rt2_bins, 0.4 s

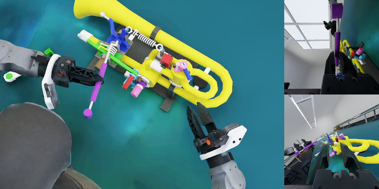R 290 -178 187, 68 71 16, 68 -54 -50, 26. L 259 41 199, 16 -98 -6, -5 5 -100, 10. Camera 6 -175 949, 33 14 -93, 40 -92 0

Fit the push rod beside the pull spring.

0 128 128 128 128 128 128 175 138 126 126 127 129 128 255
